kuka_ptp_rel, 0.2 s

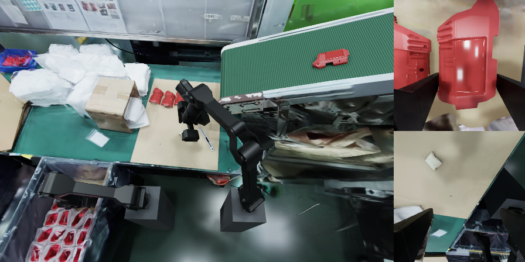R joints 38 109 102 -74 -21 117, 271 60 168, -10 38 -92, -98 -21 2, 86. L joints 89 147 59 -5 13 94, 42 526 -225, 22 -6 -97, -8 -100 4, 67. Camera -168 -30 934, 49 3 -87, 3 -100 -2

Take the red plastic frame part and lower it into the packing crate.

L: PTP_REL {A1 0.06, A2 0.87, A3 0.04, A4 0.91, A5 0.00, A6 0.07}
L: GRIP(47.5)
